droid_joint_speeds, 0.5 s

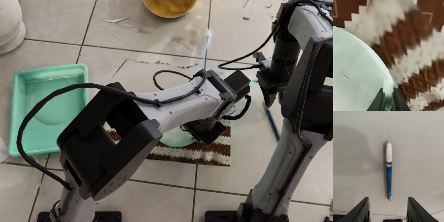R joints -13 127 99 -86 10 -23, 312 -304 60, -43 -9 -90, 21 -98 -1, 38. L joints -52 117 81 -55 0 -4, 230 -93 29, 0 0 -100, -75 -67 0, 8. Camera 3 1 718, 39 -1 -92, -1 -100 1

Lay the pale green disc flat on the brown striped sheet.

[0.00, 0.00, 0.00, 0.00, 0.00, 0.00, 0.62, -0.01, 0.00, 0.01, 0.00, -0.01, 0.00, 0.74]
